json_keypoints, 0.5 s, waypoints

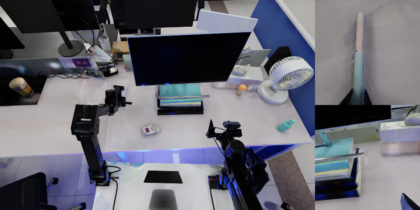R 261 -286 163, 99 6 -12, 5 -99 -13, 88. L 484 273 24, 73 -10 -67, -14 -99 0, 10. Camera -129 20 957, 52 2 -85, 3 -100 -1
{"right": {"points": [142.5, -293.1, 177.4, 258.8, -232.2, 169.9, 263.9, -338.9, 155.9]}, "left": {"points": [395.8, 285.4, 104.2, 481.8, 258.2, 23.7, 486.0, 287.6, 23.8]}}

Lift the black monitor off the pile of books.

{"left": {"points": [417.5, 319.9, 114.9, 490.7, 266.1, 35.7, 500.7, 283.9, 35.6]}}
